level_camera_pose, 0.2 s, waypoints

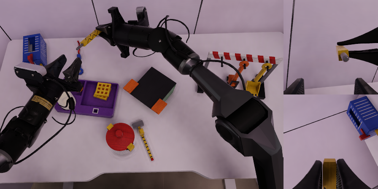R -132 562 487, -79 37 49, 15 89 -42, 11. L -209 548 370, 35 9 93, 93 -19 -33, 43. Camera 850, -3 90 44, 100 3 0
R467640372421537549515589458011 L448637343535509593593481467043

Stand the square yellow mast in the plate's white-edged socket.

R467638372421535549515590459000 L449636343535509593592477468042
